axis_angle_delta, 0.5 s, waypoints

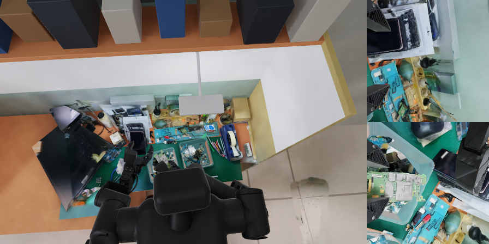R 239 70 90, 53 30 -79, 60 -80 10, 51. L 346 183 174, 83 -20 -51, -26 -97 -4, 88. Camera 52 -16 1270, 34 -1 -94, -6 -100 -1

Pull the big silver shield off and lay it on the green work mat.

right position: 2.8 -2.7 1.2; rotation: -0.50 -0.56 0.66 22.0; gripper: 4.4
left position: -2.6 -6.6 -1.9; rotation: 0.27 0.80 -0.53 17.9; gripper: 6.2
